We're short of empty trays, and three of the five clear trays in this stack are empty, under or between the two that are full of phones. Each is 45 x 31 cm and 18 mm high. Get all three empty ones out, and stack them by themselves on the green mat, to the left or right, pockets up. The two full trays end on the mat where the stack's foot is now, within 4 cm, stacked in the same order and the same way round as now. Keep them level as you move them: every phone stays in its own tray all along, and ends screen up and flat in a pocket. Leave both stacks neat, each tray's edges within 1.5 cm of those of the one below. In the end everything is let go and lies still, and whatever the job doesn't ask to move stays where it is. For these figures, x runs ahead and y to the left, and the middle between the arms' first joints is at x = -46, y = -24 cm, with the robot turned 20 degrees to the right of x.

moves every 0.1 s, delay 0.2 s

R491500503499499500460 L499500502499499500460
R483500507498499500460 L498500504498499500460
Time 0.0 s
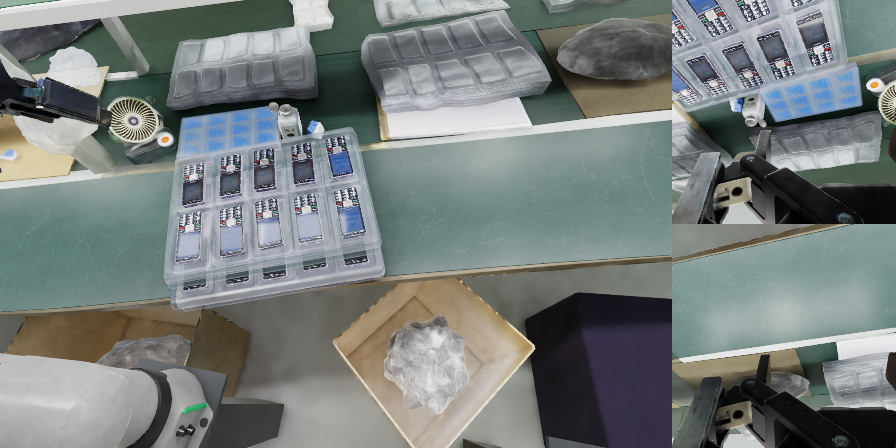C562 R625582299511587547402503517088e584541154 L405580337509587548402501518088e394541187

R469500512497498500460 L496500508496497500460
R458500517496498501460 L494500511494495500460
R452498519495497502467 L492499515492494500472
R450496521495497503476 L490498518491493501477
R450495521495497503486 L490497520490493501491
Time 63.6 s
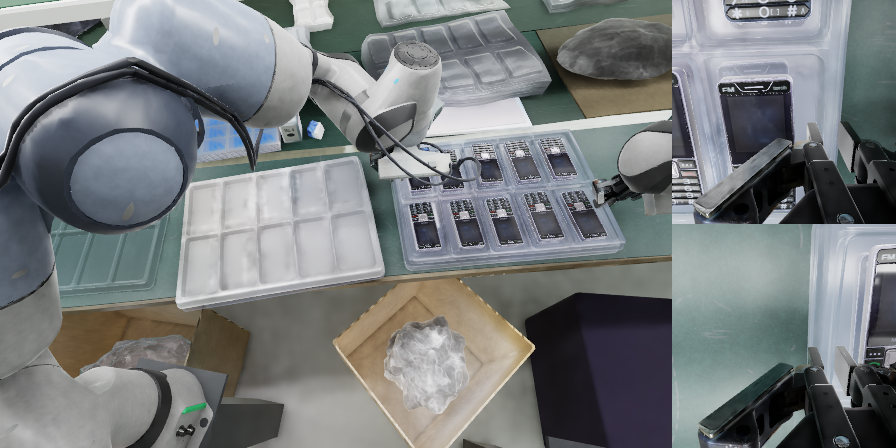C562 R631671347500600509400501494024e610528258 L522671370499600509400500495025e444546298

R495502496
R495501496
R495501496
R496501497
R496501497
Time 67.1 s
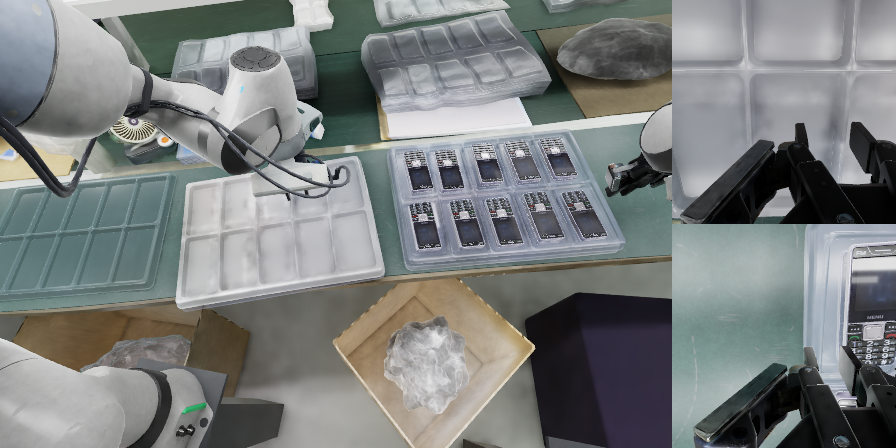C562 R630659346500600509400500495024e607523250 L463661354498600501401498485039e417521277

L484494487
L487494487
L490494488
L492494489
L494494489
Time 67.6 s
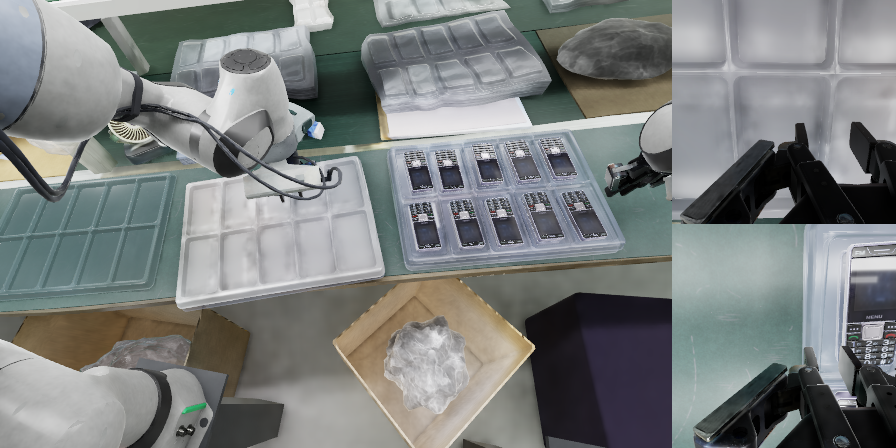C562 R630659346500600509400500495024e607523250 L460662353498600501401498485039e416520276

L494494490
L494495490
L494495491
L495496493
L498497496
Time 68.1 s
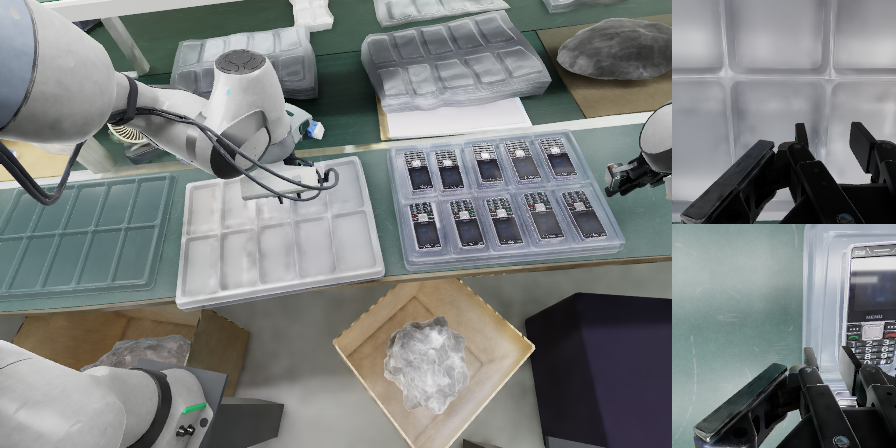C562 R630659346500600509400500495024e607523250 L459661352499600500401499486039e416519274

L501499498
L503500500
L503502501
L503502501
L502502502
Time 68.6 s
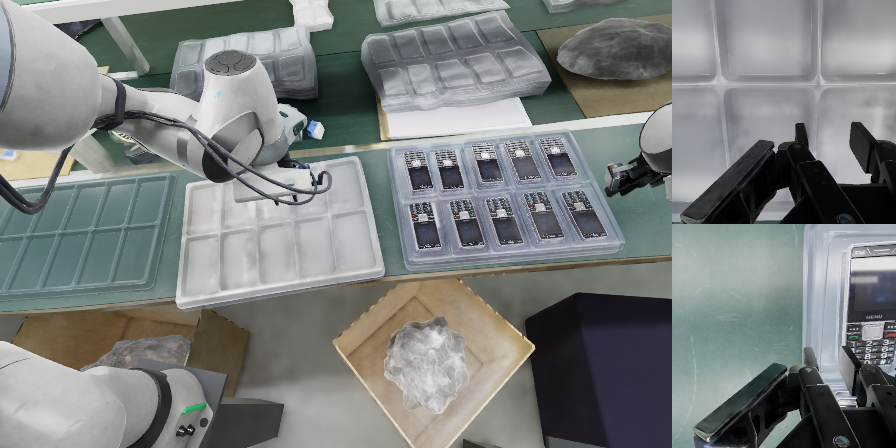C562 R630659346500600509400500495024e607523250 L458659350499600501401500486039e415518272

L501502502
L501502502
L501502502
L501502502
L502502502
L502502502
L502502502
L502502502
L501502502
L501502501
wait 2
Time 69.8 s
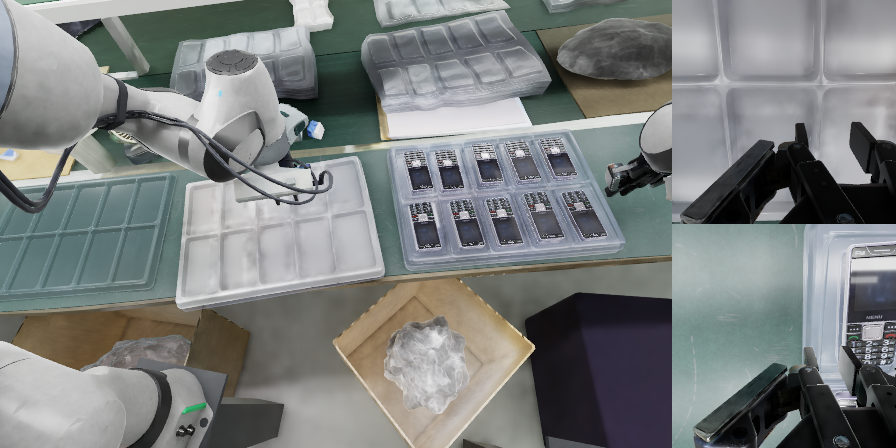C562 R630659346500600509400500495024e607523250 L458660351500600501401500486038e415518272

hold
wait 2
L500507500
L500515500
L500524501
L500530501
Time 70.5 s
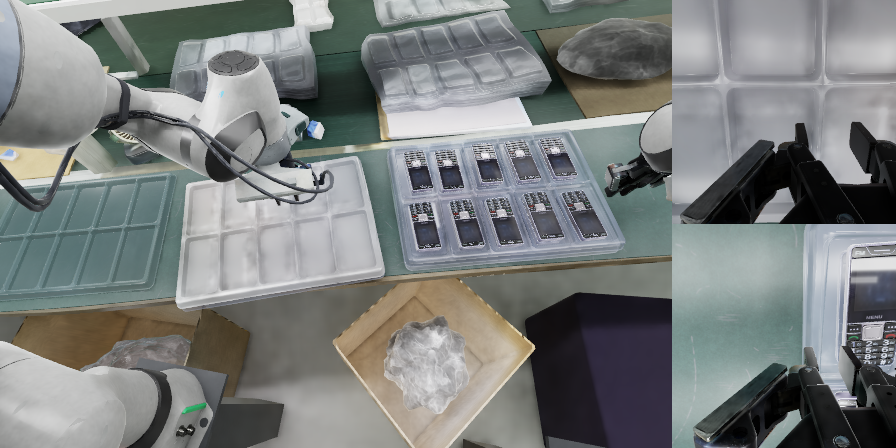C562 R630659346500600509400500495024e607523250 L458661351500600500401500486038e415519273

L499530500
L498528501
L497518502
L496509503
L496503504
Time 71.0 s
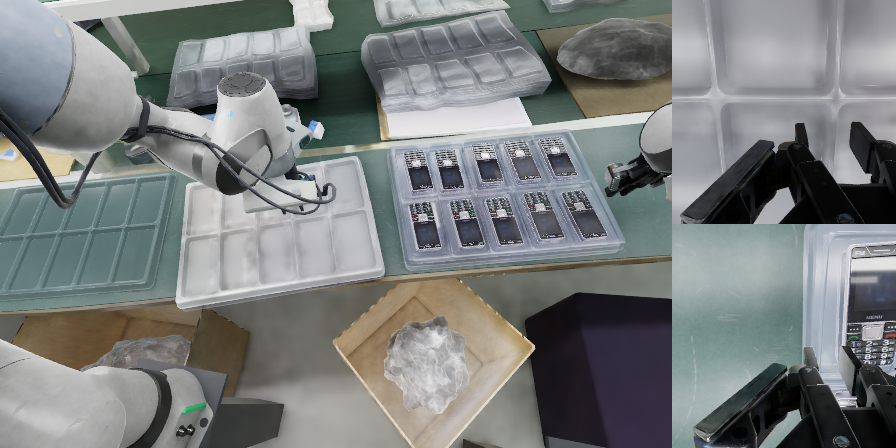C562 R630659346500600509400500495024e607523250 L459670350501600499401501487038e417522280

L495499504
L495499504501500502462
L495499503501500502462
L496499502501500502464
L497499501501500501481
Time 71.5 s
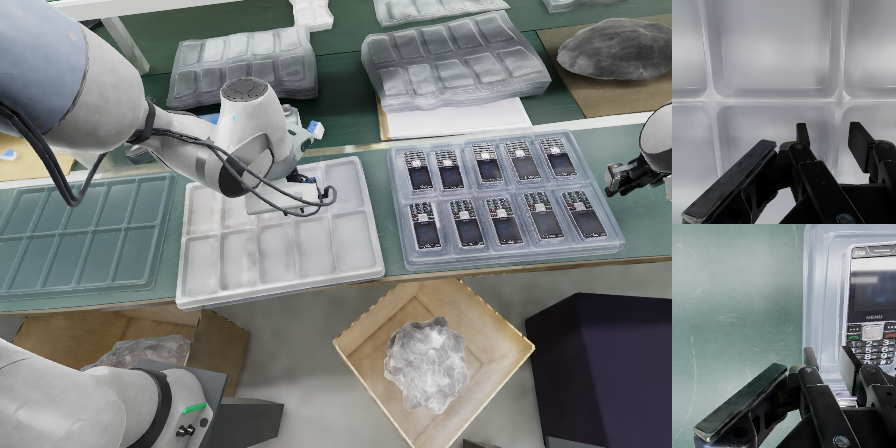C562 R630659346500600509400500495024e607523250 L459672350501600499401501487028e418523282

hold
hold
hold
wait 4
L500491499
L500482498
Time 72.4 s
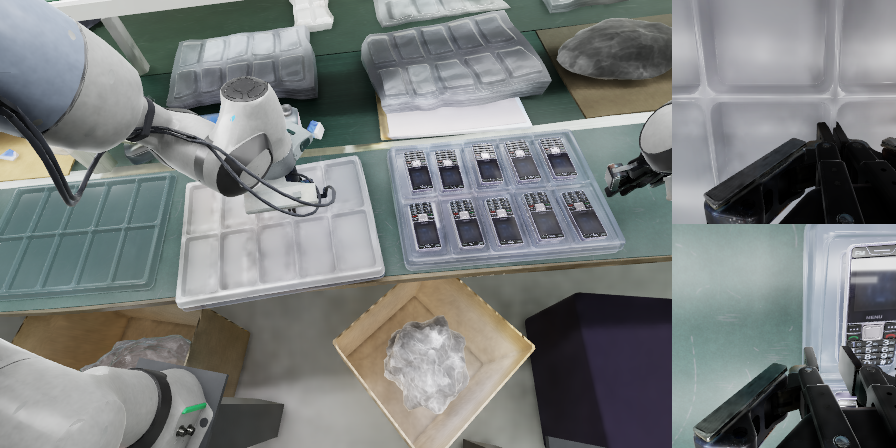C562 R630659346500600509400500495024e607523250 L458672351500600500401500487005e418523281

L500473498
L499466497
L499470495
L500477494
L500486493
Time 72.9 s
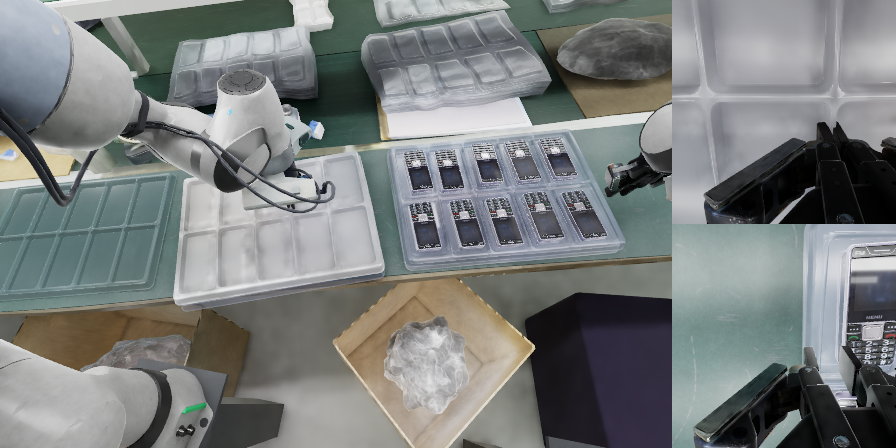C562 R630659346500600509400500495024e607523250 L458666352499600502401500487005e417521279

L501492491
L501495491
L501495491
L501495492
L501495494
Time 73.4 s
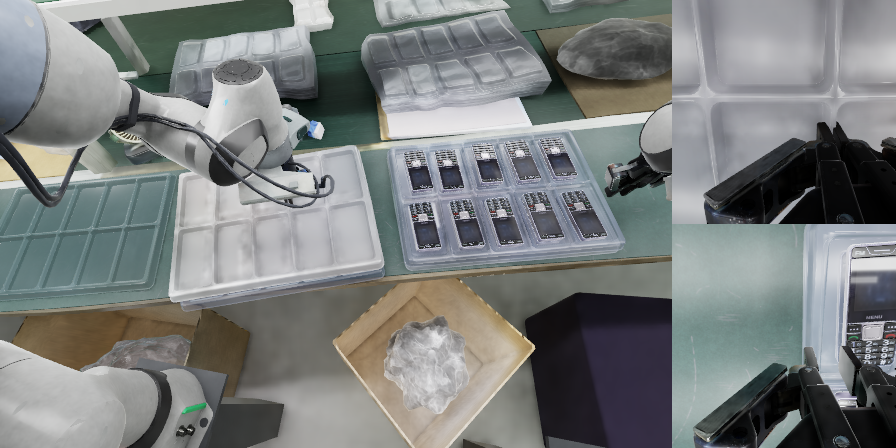C562 R630659346500600509400500495024e607523250 L458664352499600502401499486005e416520276

L500496496
L500497498
hold
hold
L499501502
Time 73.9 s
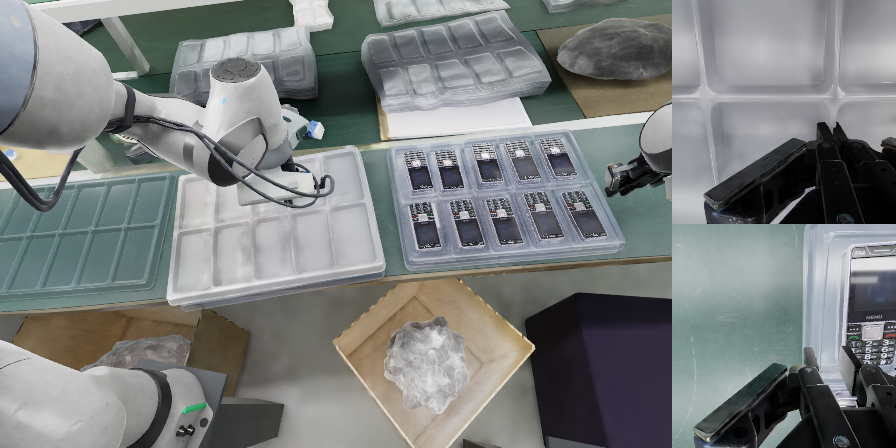C562 R630659346500600509400500495024e607523250 L458662350500600500401500487005e415519274

L499502502
L499502502
L499502502
L499502502
L500502502
L500502501
L501502501
L502502501
L501502501
L501502501
L501502501
L501502501
L492502503
L484502506
L470501510
L461501512
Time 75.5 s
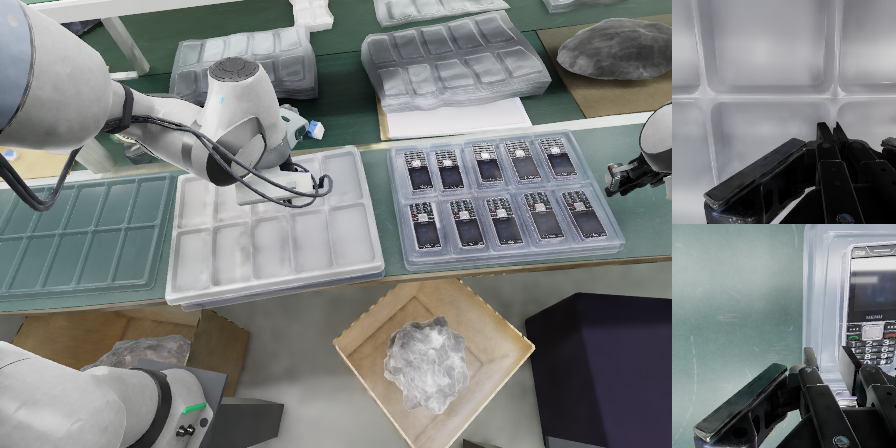C562 R630659346500600509400500495024e607523250 L457662351500600500401500487005e415519274

L454501512
L452500512
L453498510
L454497509
L454496507
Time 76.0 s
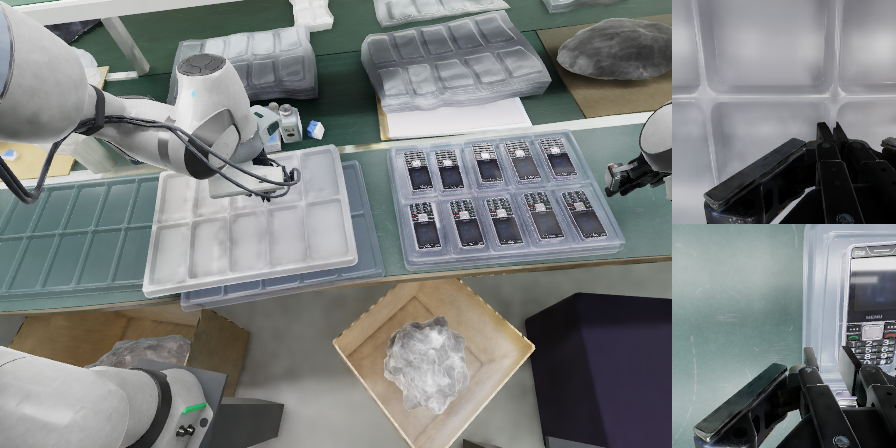C562 R630659346500600509400500495024e607523250 L441664356499600499401499487005e412519275

L454495505
L453495502502501500495
L453494500
L453492497
L453491496
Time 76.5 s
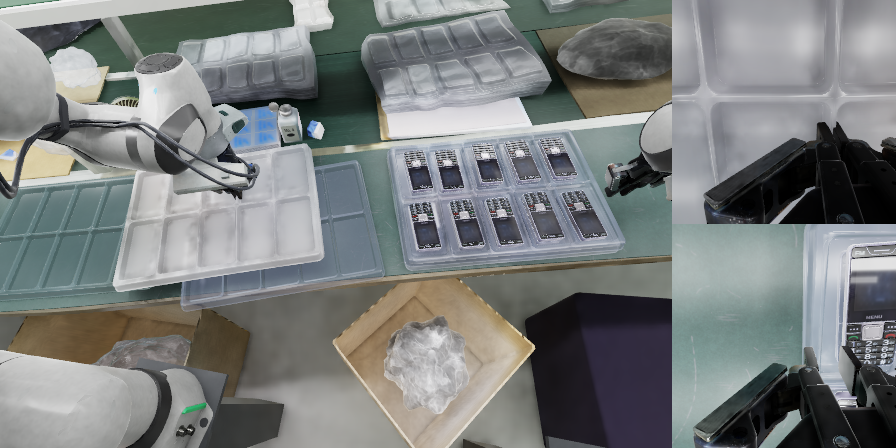C562 R630659346500600509400500495024e607523250 L425665358499600498401499487005e408519276

L453490494502501499496
L453490494
L453490494503501500495
L453491494503501500495
L454491494503501500495
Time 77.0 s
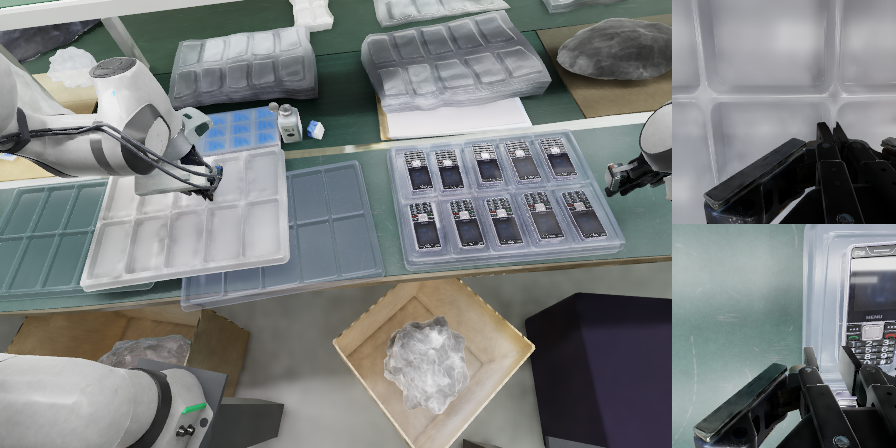C562 R630659346500600509400500495024e607523250 L405665358500600498401499489005e404519275

L454491494
L454491494502501500495
L454491494
L455491495502501500495
L455491496
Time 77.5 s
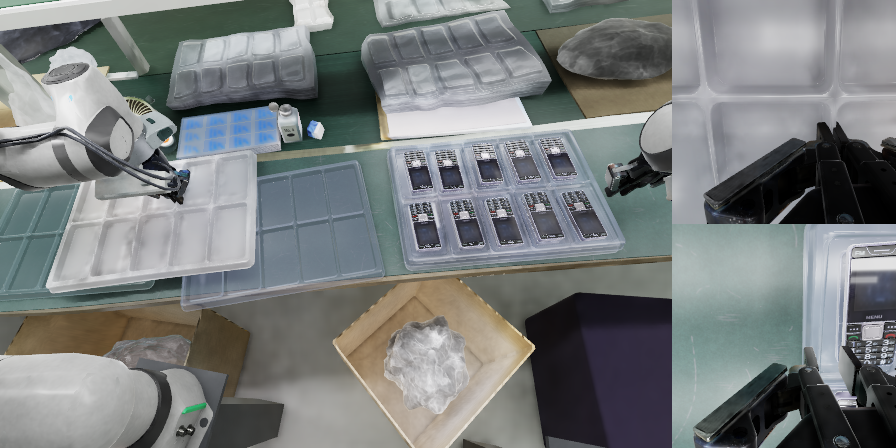C562 R630659346500600509400500495024e607523250 L388665357499600498400499490005e400518275

L455492497503501500496
L454492499502502500495
L454492500
L453493501
L453495502
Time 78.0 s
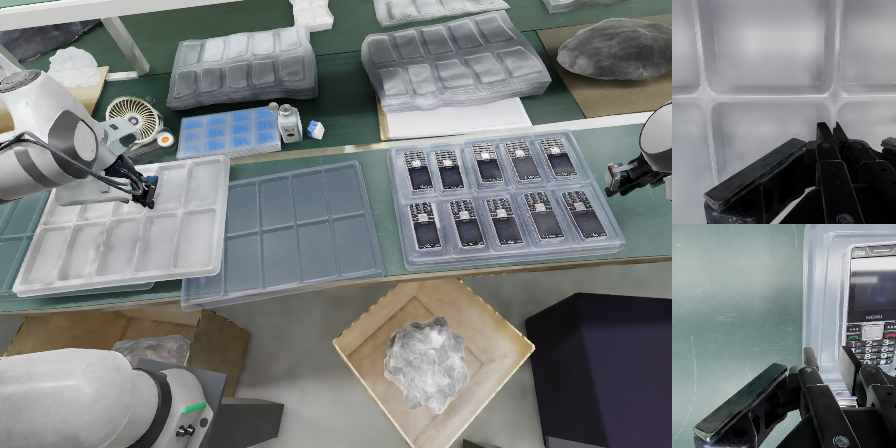C562 R630659346500600509400500495024e607523250 L371664354500600499400500492005e396518274

L452498501500501500495
L452500502
L451501502
L451502502499501500495
L450502502
